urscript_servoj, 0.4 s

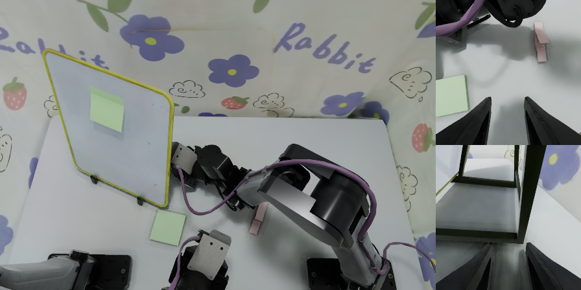R joints 54 129 53 53 -11 -11, 281 133 24, 38 84 -39, 92 -37 10, 36. L joints -101 88 54 -48 -37 -75, 44 17 107, 57 -24 -79, -39 -92 -1, 36. Camera 48 -5 710, 38 1 -93, 2 -100 -1
servoj([0.9472, 2.2502, 0.9233, 0.9217, -0.1860, -0.1929]) # right
rq_move(153) # right
servoj([-1.7650, 1.5329, 0.9462, -0.8309, -0.6432, -1.3135]) # left
rq_move(153) # left

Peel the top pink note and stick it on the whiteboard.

servoj([0.9221, 2.1332, 0.7915, 0.9949, -0.2224, -0.2106]) # right
rq_move(154) # left
